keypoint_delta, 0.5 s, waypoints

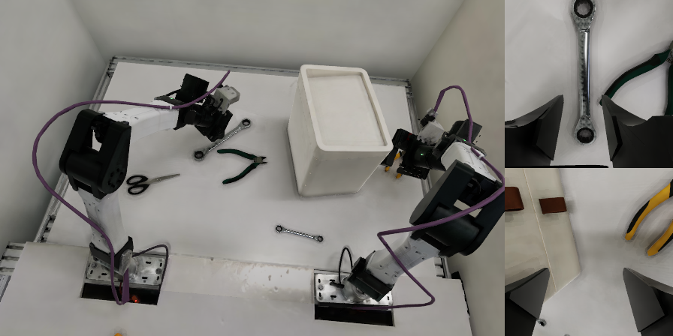R 425 796 437, -29 77 57, 90 42 -12, 90. L -91 816 565, 49 76 42, 66 0 -75, 44. Camera 896, 2 89 46, 100 -2 0

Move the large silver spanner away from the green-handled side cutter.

L514560511496501504503500497
